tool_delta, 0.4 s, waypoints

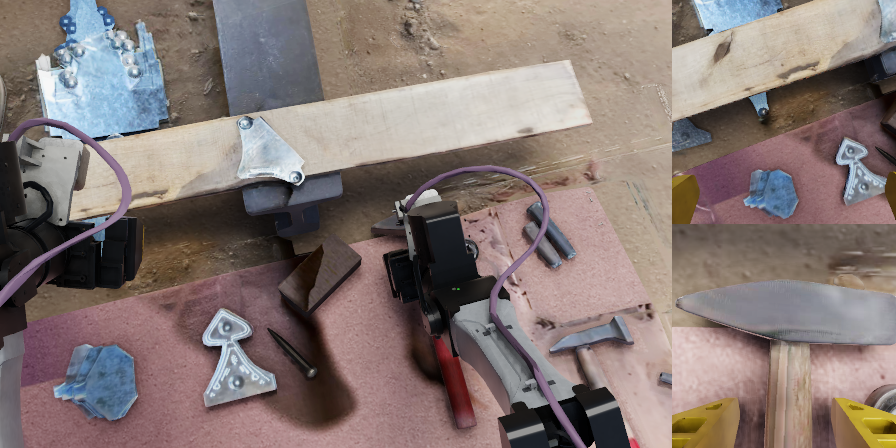R 111 1041 294, -11 87 48, 97 -2 26, 47. L -261 771 243, 5 89 46, 100 -1 -9, 94. Camera 1063, 0 95 31, 100 0 0

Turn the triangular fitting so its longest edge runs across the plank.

R503502451499488500501 L518526525500495547500
